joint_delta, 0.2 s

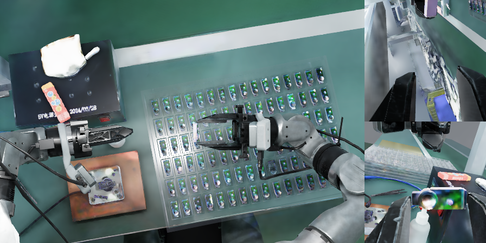R joints -55 -65 90 7 77 -63 46, 255 -57 181, 12 98 16, 96 -15 24, 32. L joints -105 73 -107 21 49 -65 58, 275 73 212, 0 -98 -21, 20 21 -96, 21. Camera 142 -1 1101, 15 -3 -99, -17 -99 0

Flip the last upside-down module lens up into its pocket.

R405390548481460668566468 L533663477448538510532499
